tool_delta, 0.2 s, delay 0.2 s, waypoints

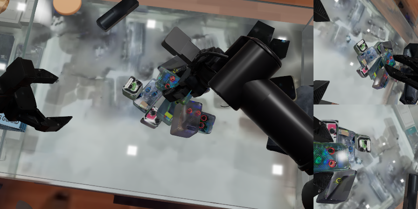R 44 974 383, -38 90 21, 57 6 82, 58. L -219 914 320, 62 74 26, 38 0 -92, 103. Camera 1061, 0 95 32, 100 0 0

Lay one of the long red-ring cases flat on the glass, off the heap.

R501439504502500493494 L500500500500501500500
